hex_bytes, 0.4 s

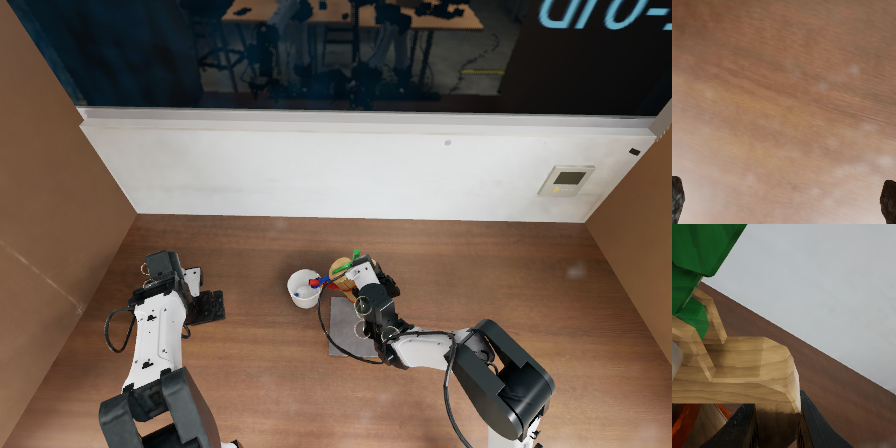R 108 731 495, 8 19 98, 85 -53 4, 16. L -321 746 371, -9 94 34, 97 0 25, 92. Camera 889, 1 75 66, 100 -1 0

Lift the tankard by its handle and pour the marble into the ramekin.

69A8286906EB785A1CFFF800800800800800800007
